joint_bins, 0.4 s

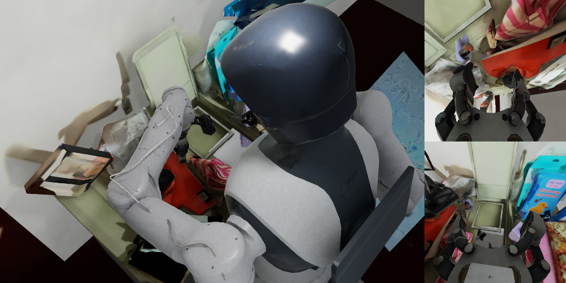R joints -126 -80 97 -135 -77 -5 14, 357 -247 237, 96 14 -24, 14 -99 -2, 121. L joints 13 -86 -4 -70 30 -52 -82, 414 -16 149, 2 4 -100, -89 46 0, 73. Camera -123 400 1319, 35 -38 -86, -73 -69 0

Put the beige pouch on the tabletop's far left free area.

128 128 128 128 128 128 128 255 116 111 156 148 130 135 152 93
